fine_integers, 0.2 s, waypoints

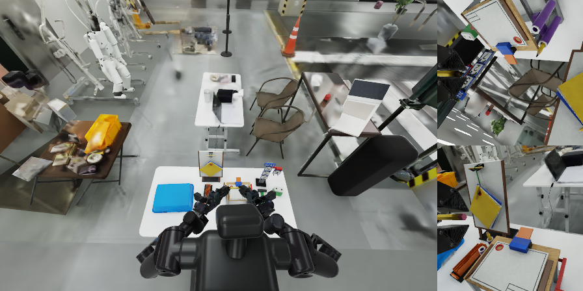R 414 -96 328, 68 44 -58, -59 -14 -80, 18. L 420 -10 312, 66 -66 -37, 58 12 81, 8. Camera -81 67 1420, 62 -1 -79, 1 -100 2
41442,-9606,32803,-18356,12615,-4440,1806,41976,-1034,31248,15523,11866,1732,826

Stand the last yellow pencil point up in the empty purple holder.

41562,-9573,32979,-18308,12533,-4550,2396,42001,-930,31251,15515,11825,1746,0
